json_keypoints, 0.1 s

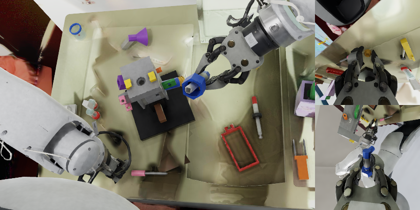R 360 -123 258, -37 79 -49, -69 -59 -42, 20. L 218 110 15, 0 -4 -100, 49 87 -3, 19. Camera 105 -205 847, 31 25 -92, 11 -97 -23
{"right": {"points": [405.0, -217.9, 315.9, 373.8, -111.5, 265.8, 346.4, -134.7, 249.3]}, "left": {"points": [217.9, 114.7, 134.7, 228.0, 127.3, 14.2, 208.6, 93.1, 15.4]}}

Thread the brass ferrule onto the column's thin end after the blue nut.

{"right": {"points": [400.8, -215.6, 306.5, 363.6, -114.0, 253.7, 349.1, -125.4, 245.8]}, "left": {"points": [218.4, 115.4, 148.0, 223.7, 119.6, 27.8, 214.1, 102.1, 28.4]}}
